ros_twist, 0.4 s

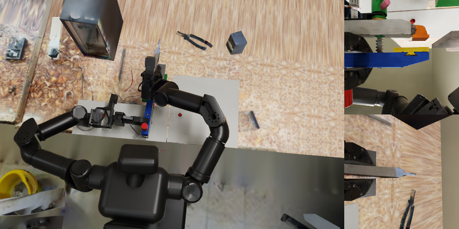R 600 25 143, 75 2 -67, 1 -100 -2, 28. L 297 20 147, 3 -100 -1, 1 -1 100, 26. Camera -20 -146 1445, 28 3 -96, 13 -99 0

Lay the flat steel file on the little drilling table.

right_twist: {linear: {x: 0.001, y: 0.001, z: -0.012}, angular: {x: 0.00, y: 0.00, z: 0.00}}
right_gripper: {position: 0.000}
left_twist: {linear: {x: 0.000, y: 0.000, z: 0.000}, angular: {x: 0.00, y: 0.00, z: 0.00}}
left_gripper: {position: 0.000}
